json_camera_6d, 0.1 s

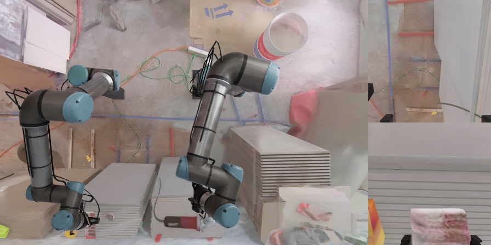R -489 514 1141, -2 42 91, 100 0 2, 59. L 27 291 973, -37 0 93, 0 100 1, 88. Camera 1183, 2 0 -100
{"right": {"position": [-0.489, 0.514, 1.141], "rotation": [-0.011, -0.909, 0.416, 1.000, -0.001, 0.024], "gripper": 0.059}, "left": {"position": [0.027, 0.291, 0.973], "rotation": [0.931, -0.007, 0.365, 0.005, 1.000, 0.007], "gripper": 0.088}}

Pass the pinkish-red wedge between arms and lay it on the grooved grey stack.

{"right": {"position": [-0.489, 0.514, 1.153], "rotation": [-0.010, -0.909, 0.417, 1.000, -0.001, 0.022], "gripper": 0.019}, "left": {"position": [0.027, 0.291, 0.973], "rotation": [0.931, -0.007, 0.365, 0.005, 1.000, 0.006], "gripper": 0.088}}
